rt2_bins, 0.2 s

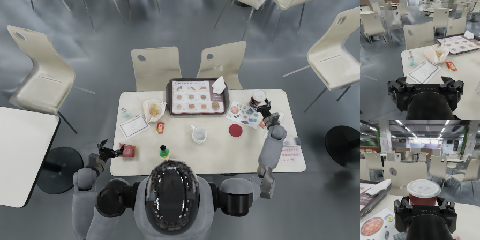R 640 -532 85, 94 17 -29, 18 -98 1, 77. L 300 347 174, 78 -22 -59, -28 -96 -1, 102. Camera -18 -14 1363, 36 0 -93, 1 -100 1

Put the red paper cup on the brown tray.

0 128 128 135 128 128 128 70 128 128 128 128 128 128 0
